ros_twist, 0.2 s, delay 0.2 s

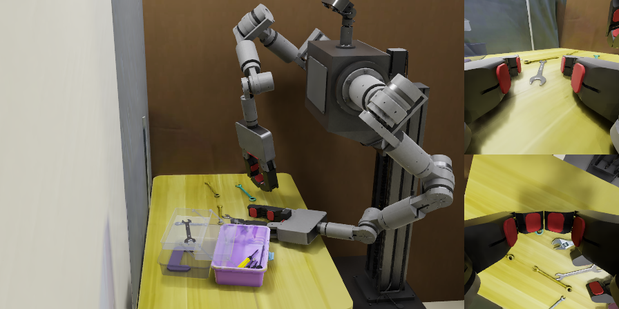R 231 -179 44, -20 -17 -97, -43 90 -7, 0. L 334 10 22, 80 -59 -11, -60 -80 -5, 106. Camera 566 1773 911, -10 -93 -34, -99 11 0

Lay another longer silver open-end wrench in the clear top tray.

right_twist: {linear: {x: 0.000, y: 0.000, z: 0.000}, angular: {x: 0.00, y: 0.00, z: 0.00}}
right_gripper: {position: 0.000}
left_twist: {linear: {x: 0.000, y: -0.002, z: -0.001}, angular: {x: 0.00, y: 0.00, z: 0.00}}
left_gripper: {position: 0.067}
